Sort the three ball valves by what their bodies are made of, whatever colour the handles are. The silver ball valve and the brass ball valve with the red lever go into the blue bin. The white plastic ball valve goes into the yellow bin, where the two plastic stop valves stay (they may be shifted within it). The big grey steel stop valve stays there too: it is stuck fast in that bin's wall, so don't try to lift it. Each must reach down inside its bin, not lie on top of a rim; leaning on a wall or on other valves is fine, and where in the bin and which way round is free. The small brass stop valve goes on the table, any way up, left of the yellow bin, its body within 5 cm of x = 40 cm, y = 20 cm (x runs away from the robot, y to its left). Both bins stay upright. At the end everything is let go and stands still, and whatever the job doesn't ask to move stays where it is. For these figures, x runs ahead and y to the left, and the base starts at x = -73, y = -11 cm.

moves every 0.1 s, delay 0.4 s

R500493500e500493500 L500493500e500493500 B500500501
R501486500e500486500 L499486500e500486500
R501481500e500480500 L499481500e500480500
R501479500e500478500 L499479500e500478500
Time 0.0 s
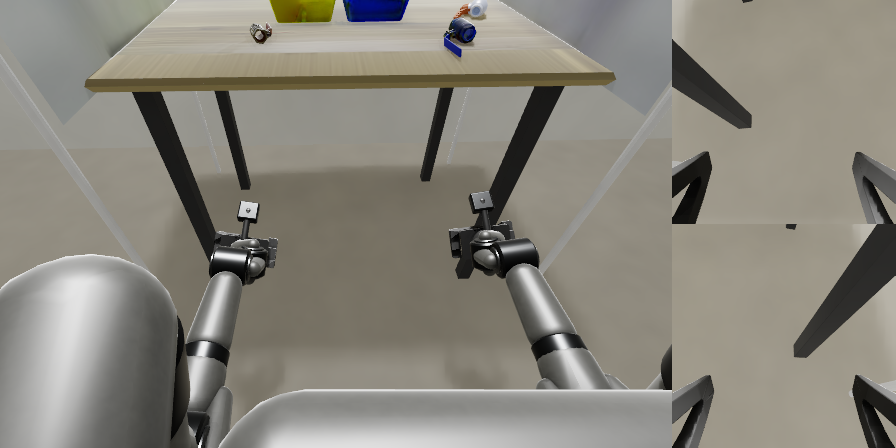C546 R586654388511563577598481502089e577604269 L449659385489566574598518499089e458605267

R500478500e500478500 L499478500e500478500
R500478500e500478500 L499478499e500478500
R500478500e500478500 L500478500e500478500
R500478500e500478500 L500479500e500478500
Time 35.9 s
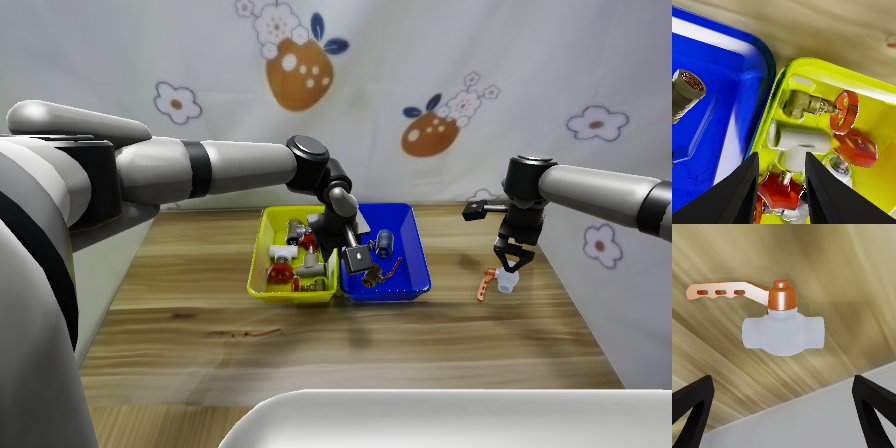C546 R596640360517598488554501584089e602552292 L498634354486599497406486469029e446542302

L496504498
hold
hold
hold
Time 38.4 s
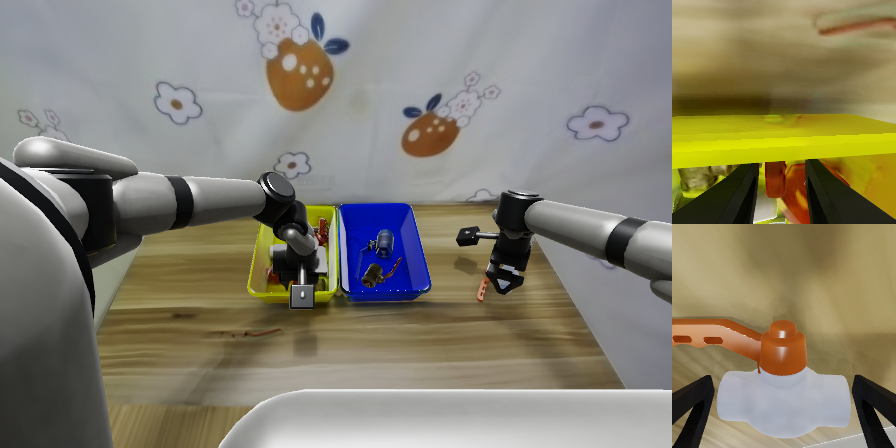C546 R598658359517598489551501586089e598563292 L480652349480598497403480489029e444548300

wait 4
R500499500500500500460 L500499500500500500471
R500499500500500500460 L500499500500500500471
R500499500500500500460 L500500500500500500483
R500499500500500500460 L500500500500500500489
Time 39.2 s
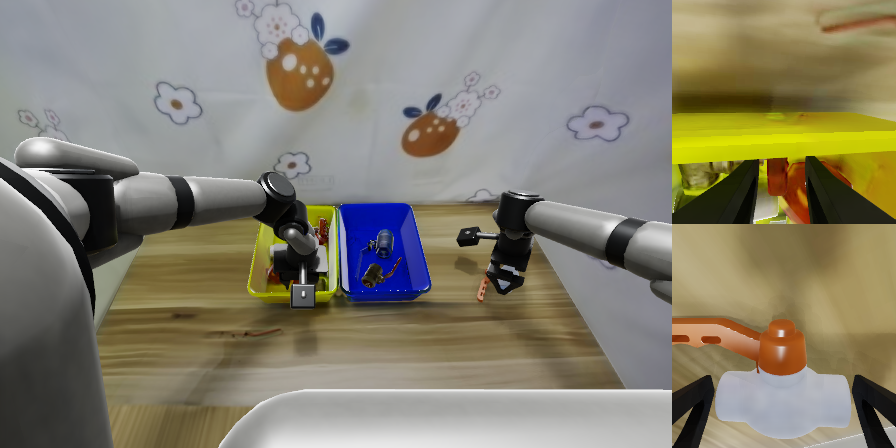C546 R598658359517598489552501586089e598563292 L480652350480598497403480489029e444548300

R500499500500500500460 L500499500500500500489
R500499500500500500460 L500499500500500500489
R500485500 L500486500
R499471500 L500473500
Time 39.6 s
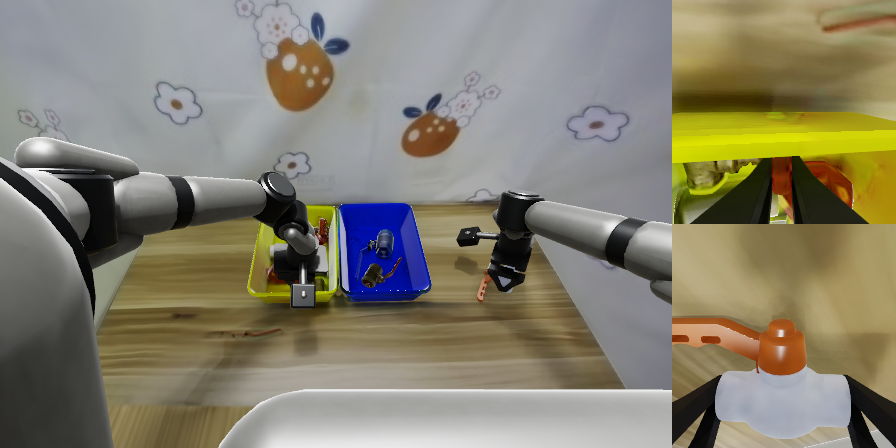C546 R598658359517598489552501586073e598563292 L481652350480598497403480489011e444548300

R493452502501489500490 L493454502500498500490
R486441503501478500490 L484444504501496501490
R472449502500472500490 L462451508501493502490
R464462501500472499490 L448461509500493502490
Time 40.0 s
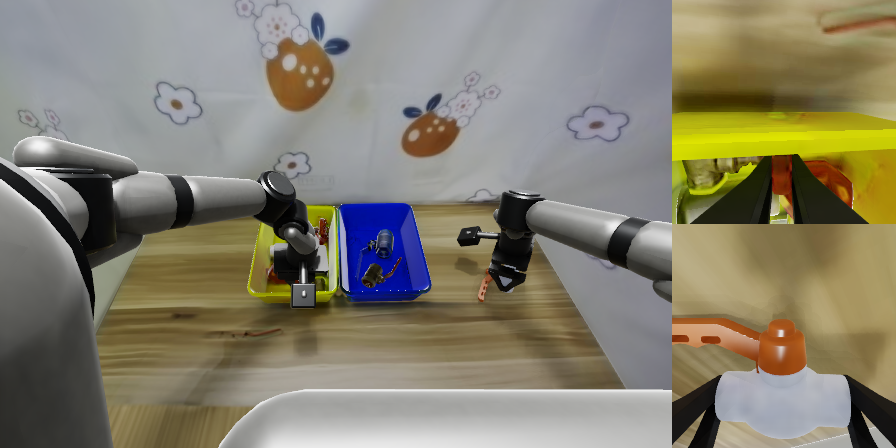C546 R598656358518598489551500586073e599561292 L481650349481598497403481489011e443547300

R453477500500470500490 L437476510499492502490
R448485498500469500490 L435484511499492501490
R443490498500469500490 L437491513500492500490
R436491500500469500490 L438497511500494500490
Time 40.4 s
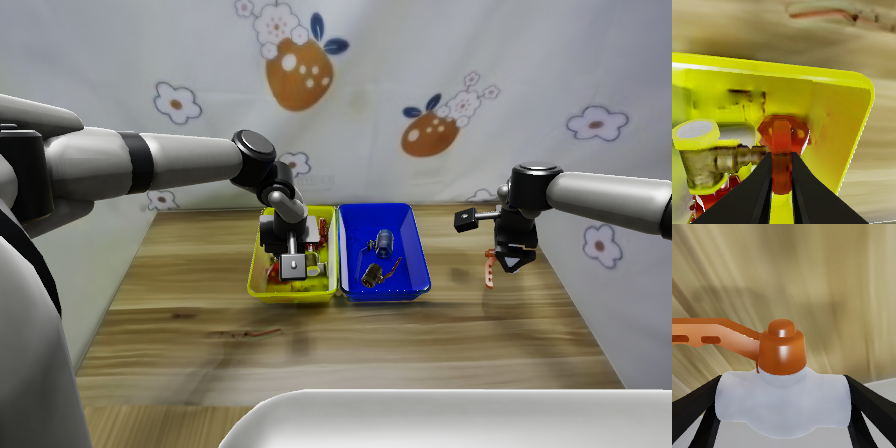C546 R590637359520598495525500597073e605547289 L474632352482598497403482483011e438536296

R431494500500470500490 L438505509499494500490
R431496498500471500490 L440510508499493500490
R431496498500471500490 L451520506499495500490
R431496498499471500490 L467527505499498499490
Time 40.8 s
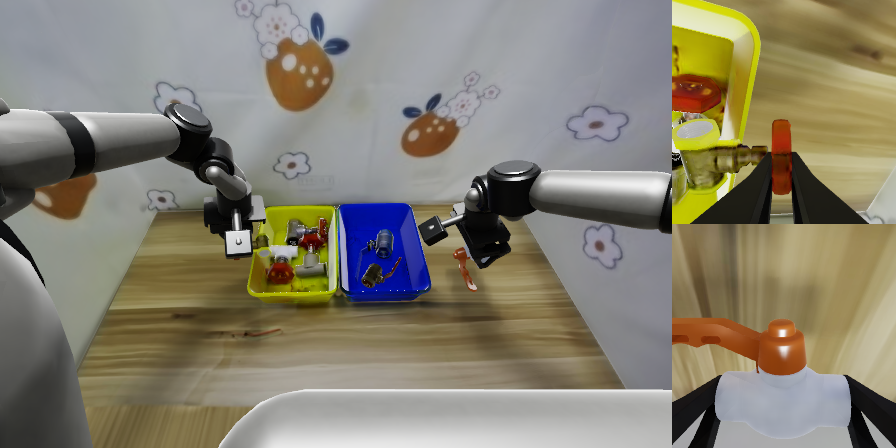C546 R573634358521598503488500599073e604543290 L453627357481598495406480473011e434532293

R431496498500472500490 L485537501
R434497499500472499490 L494542499
R434498497500472499490 L503537498498501498490
R433498497500472499490 L506529496498501498490
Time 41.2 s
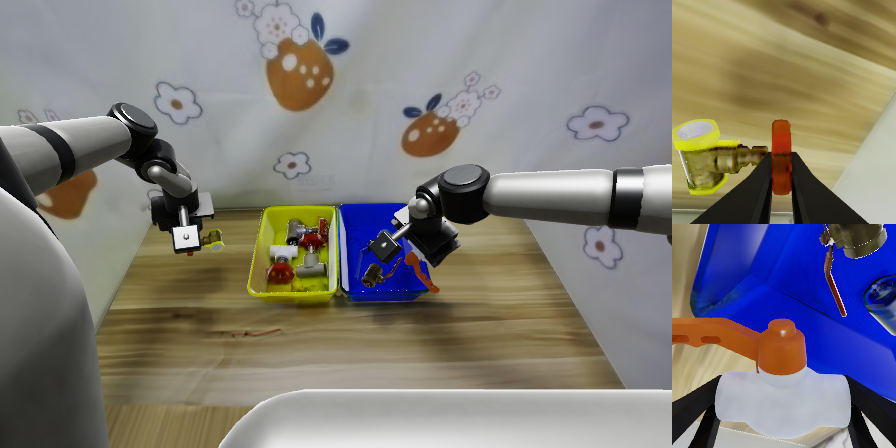C546 R543633358517598512445500583073e595544297 L425631363480598494409480463011e435540296

R432498497500471500490 L507521498
R432498497500470500490 L504516499
R437500497500470500490 L503510498
R439500498501469501490 L504503498
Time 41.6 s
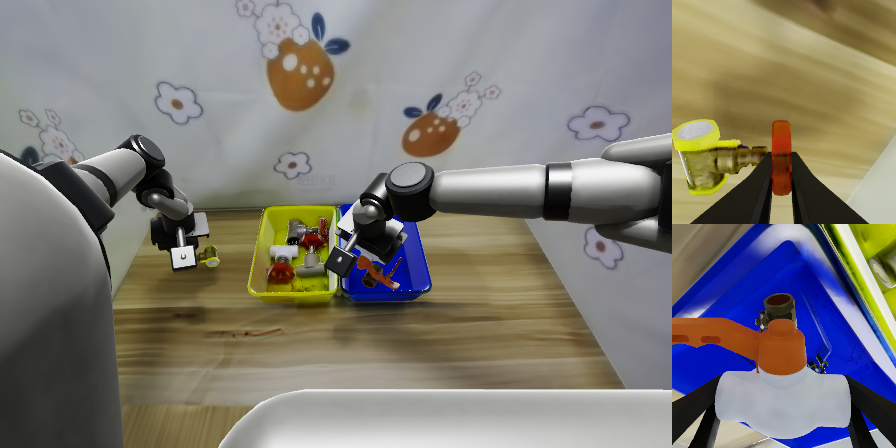C546 R517633357511598517418500557073e582547303 L421646363481598493409480463011e441551301

R447506497500477501490 L503498500
R453509497500486500490 L501496500
R469515497500493500490 L501496500
R480519495500497501490 L501496501
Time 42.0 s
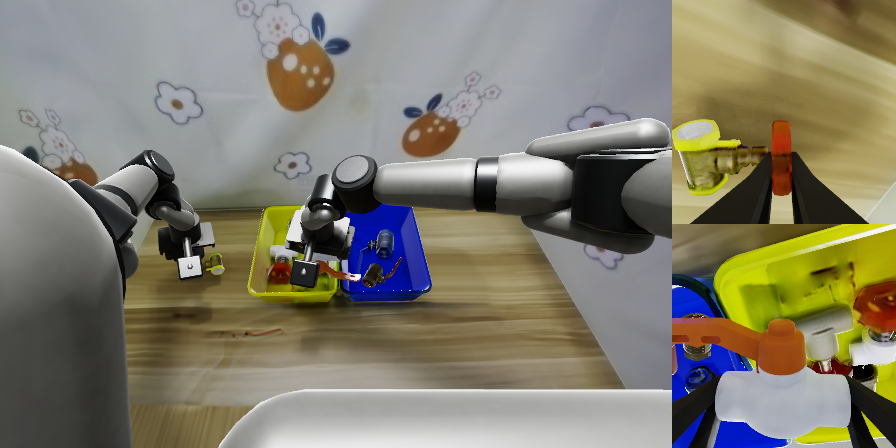C546 R493634357505598520402501518073e566550308 L422652363481598493409480463011e443557301

R492519497 L499496501
R499519499 L499497500
R498509499 L499498500
R497502497 L499498500
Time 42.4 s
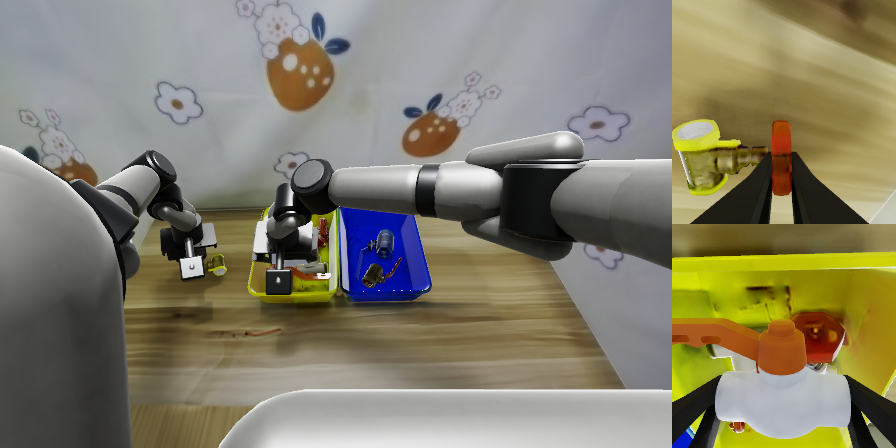C546 R479637356501598521400501500073e553553309 L423652363482598493409481464011e443557302

R497499498
R498499499
R498498499
R498498499
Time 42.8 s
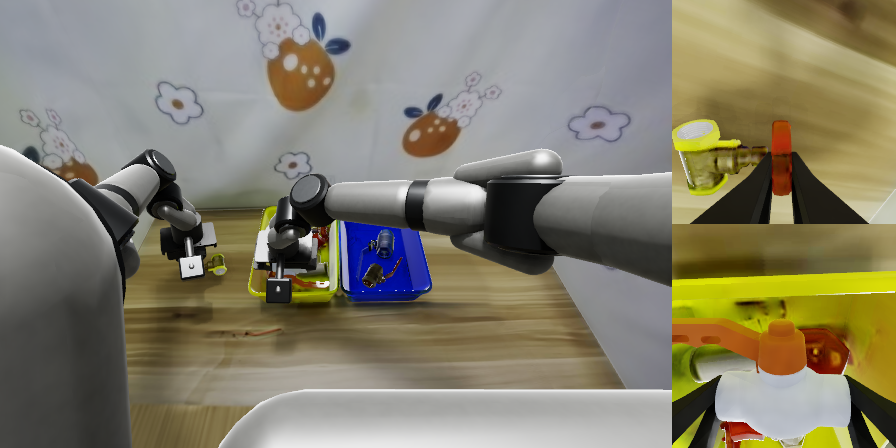C546 R478645357500598521400500502073e550557308 L423652363482598493409481464011e443557302

hold
hold
hold
R500502499 L500500500500500500519
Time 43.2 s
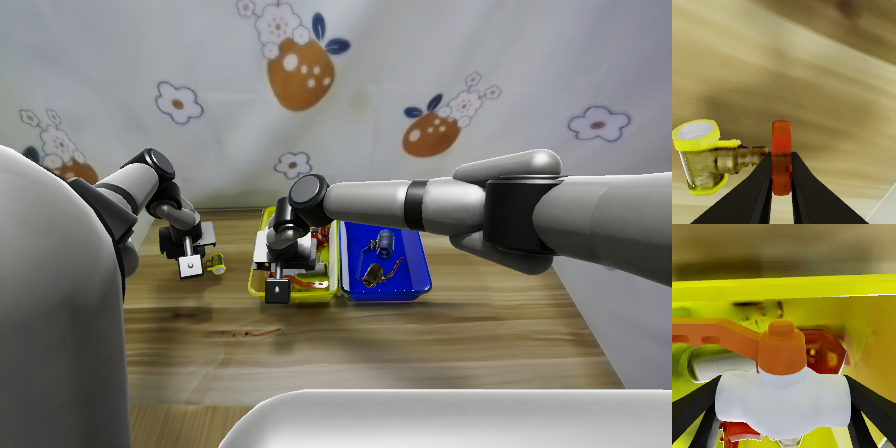C546 R478644356500598521400500501073e549557308 L422652363482598493409481464011e443557302

R500505500 L500500500500500500519
R499505500 L499500499499500500517
R500500500 L500500500
R500500500500500500490 L500500500
L503502499
hold
R501500500500500500514 L500498502
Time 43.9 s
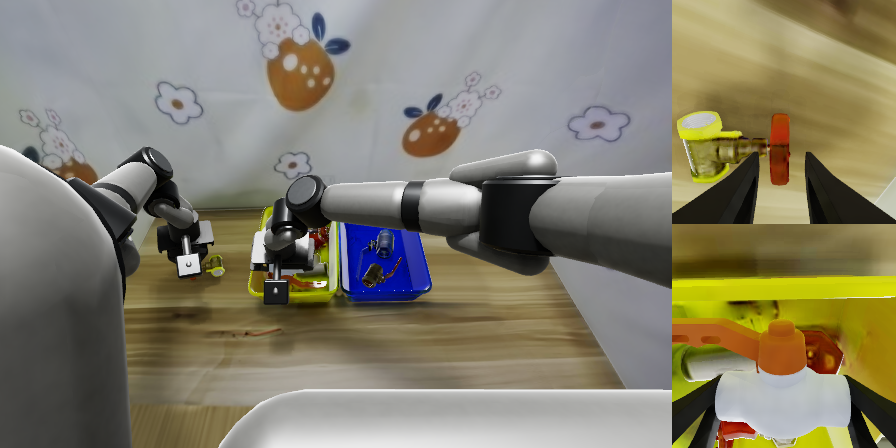C546 R476645356500598522400500500073e549557308 L421651363482598493409481463029e443557302

R501500500500500500513 L500498502
R501500500500500500512 L501498501e499496500
Le499496499
hold
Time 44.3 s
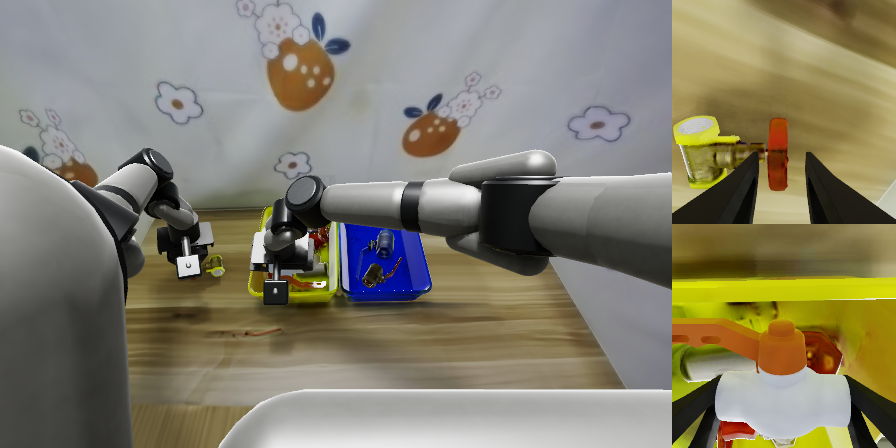C546 R476645356500598522400500500073e549557308 L421652363482598492409480464029e444558302

L498498501
L498499501
R500490500 L498489500
R500479500 L500480499
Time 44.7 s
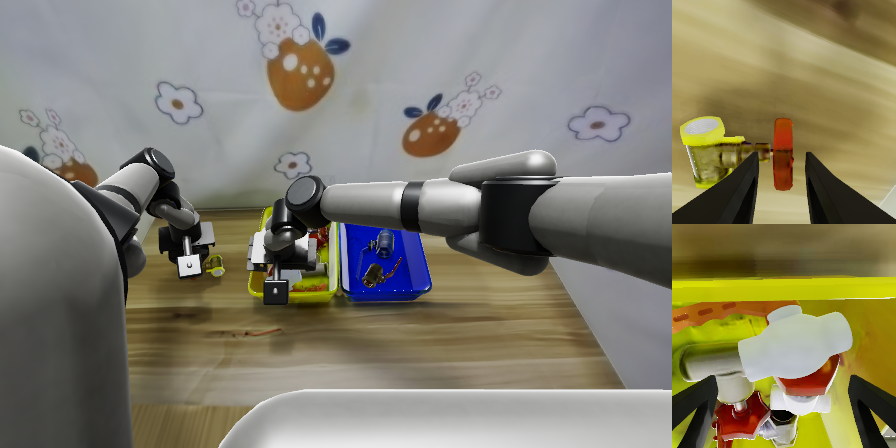C546 R476645356500598522400500500084e549557308 L422652363482598492409481464029e444558302

R501465502 L496463503
R502456503 L488451505503498503500
R503455505 L487450504502498503500e483464489
R503457505 L489453504502498502500e483471488
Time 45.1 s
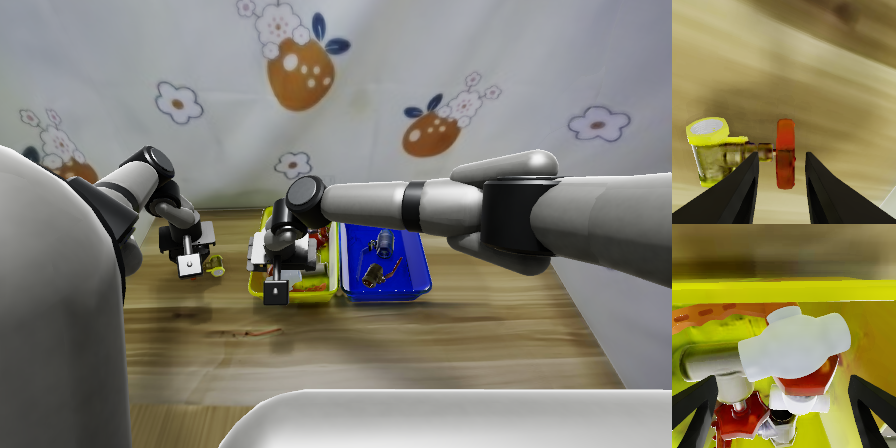C546 R476643356499598522400499499084e549556308 L424650362484598491408482466029e443555302

R503475504 L494473501
R502489503 L495490498
R502498501 L497499497
R503498501 L498500497
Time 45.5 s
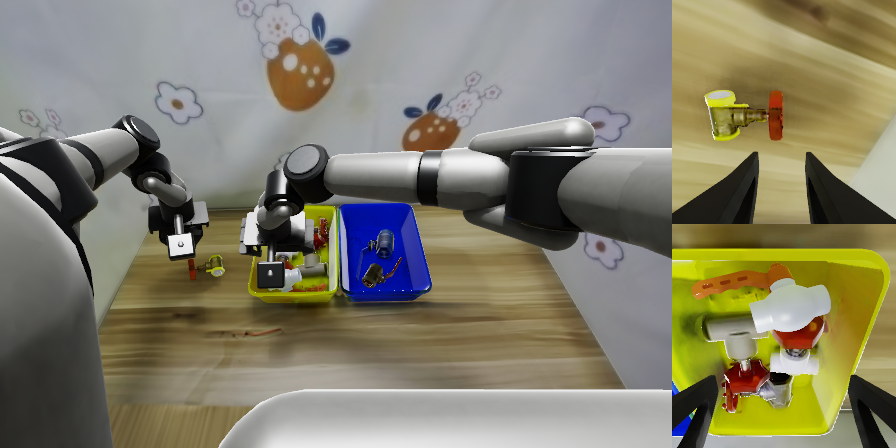C546 R476629355499598522400500498084e554549310 L423635363483598493409482464029e440543300

R502498501 L498500498
R502498500 L498499498
L498499499
hold
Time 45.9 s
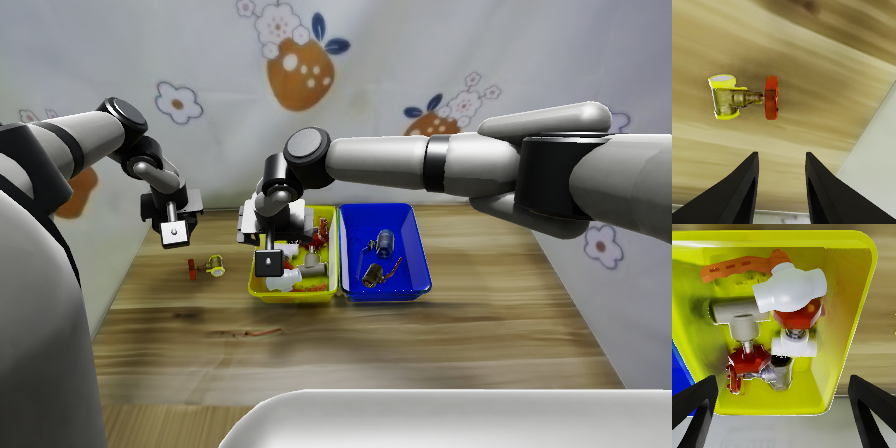C546 R476624356499597523400500498084e555547310 L422630364483598494409482463029e438540299

hold
hold
hold
hold
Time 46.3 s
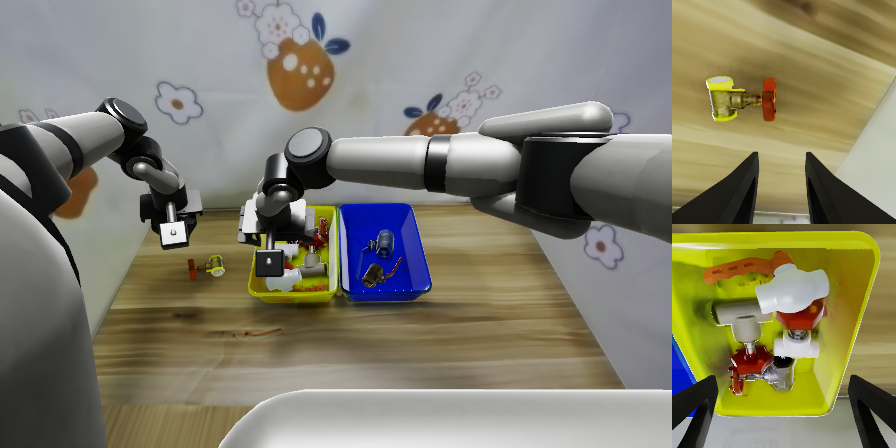C546 R476624356500597522400500499084e555547310 L422630363482598493409481463029e438540298

hold
hold
hold
hold
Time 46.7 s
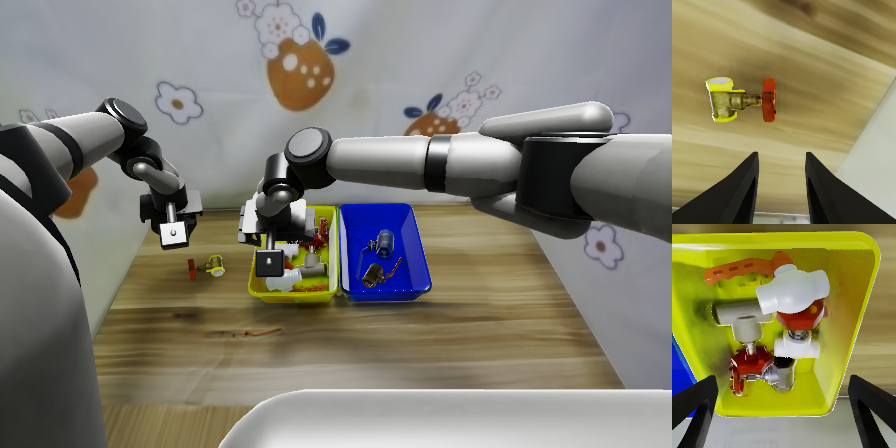C546 R476624356500597522400500499084e555547310 L422630363482598493409481463029e438540298

hold
hold
hold
hold
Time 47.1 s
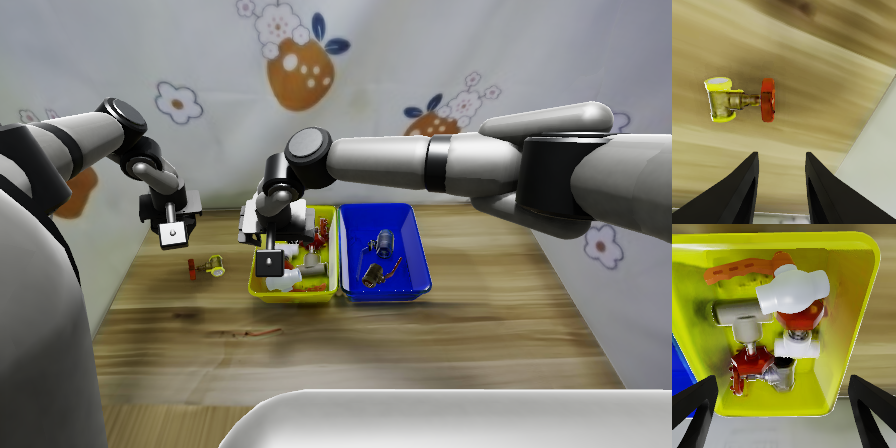C546 R476624356500597522400500499084e555547310 L422630363482598493409481463029e438540298

done
